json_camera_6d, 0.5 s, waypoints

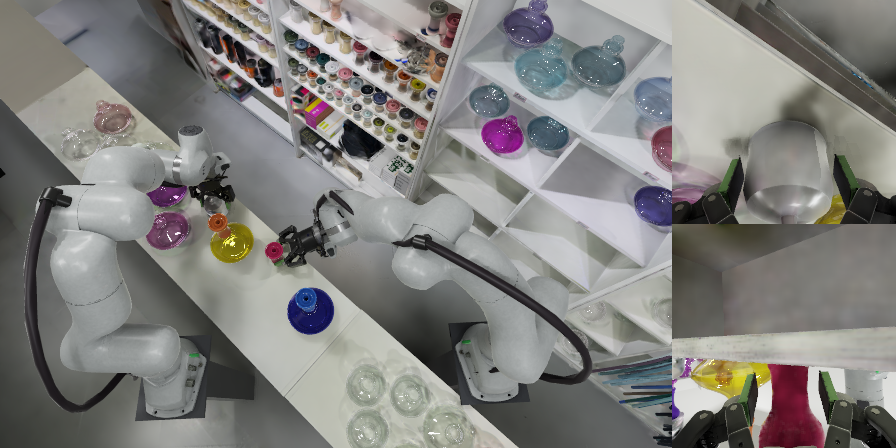R -205 105 1359, -88 41 24, 29 87 -40, 61. L -430 -65 1451, -2 61 79, 99 10 -5, 87. Camera 1308, -1 -41 -91
{"right": {"position": [-0.205, 0.105, 1.359], "rotation": [0.372, 0.283, 0.884, 0.295, 0.867, -0.401], "gripper": 0.061}, "left": {"position": [-0.430, -0.065, 1.451], "rotation": [0.111, -0.788, 0.605, 0.994, 0.098, -0.055], "gripper": 0.087}}

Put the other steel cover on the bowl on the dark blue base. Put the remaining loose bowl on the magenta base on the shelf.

{"right": {"position": [-0.202, 0.106, 1.357], "rotation": [0.372, 0.284, 0.884, 0.295, 0.866, -0.403], "gripper": 0.062}, "left": {"position": [-0.430, -0.065, 1.448], "rotation": [0.112, -0.788, 0.606, 0.994, 0.098, -0.055], "gripper": 0.088}}
